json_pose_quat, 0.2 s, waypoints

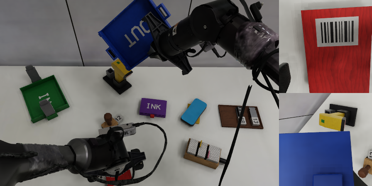R 429 -26 281, 48 40 -78, -50 -61 -61, 3. L 210 85 42, 17 6 -98, 24 -97 -1, 96. Camera -2 20 688, 59 -1 -80, -2 -100 0
{"right": {"position": [0.429, -0.026, 0.281], "rotation": [0.288, -0.882, 0.338, -0.159], "gripper": 0.003}, "left": {"position": [0.210, 0.085, 0.042], "rotation": [0.018, -0.989, -0.118, -0.086], "gripper": 0.096}}

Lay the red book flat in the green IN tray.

{"right": {"gripper": 0.000}, "left": {"position": [0.215, 0.084, 0.032], "rotation": [0.010, -0.988, -0.129, -0.089], "gripper": 0.097}}
